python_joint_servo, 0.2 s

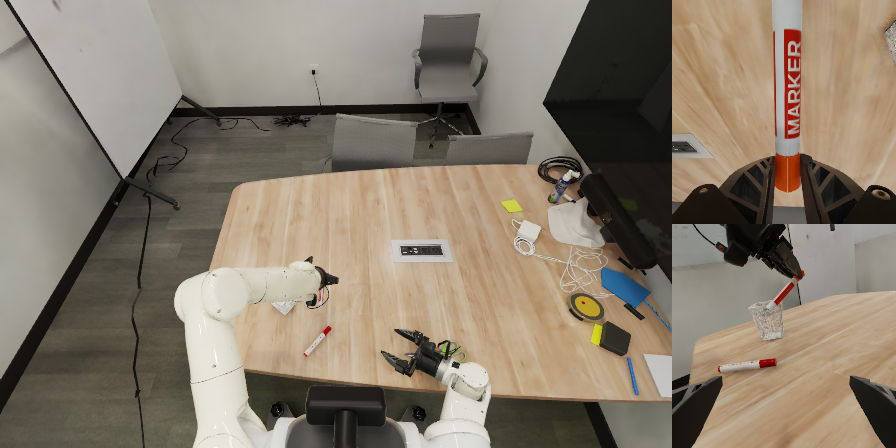R joints -100 -88 116 -93 1 5 84, 362 -147 98, 50 86 -12, 83 -52 -19, 89. L joints -32 -75 64 -93 19 -1 -18, 565 85 174, 57 -15 -80, 14 99 -9, 16. Camera -84 2 1196, 66 3 -75, 3 -100 -2
right.servo_j([-1.742, -1.539, 2.027, -1.623, 0.013, 0.080, 1.471])
right.gripper.move(0.089)
left.servo_j([-0.551, -1.311, 1.113, -1.622, 0.324, -0.009, -0.306])
left.gripper.move(0.016)

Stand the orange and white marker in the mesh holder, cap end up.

left.servo_j([-0.674, -1.150, 1.254, -1.832, 0.567, 0.276, -0.195])
left.gripper.move(0.000)
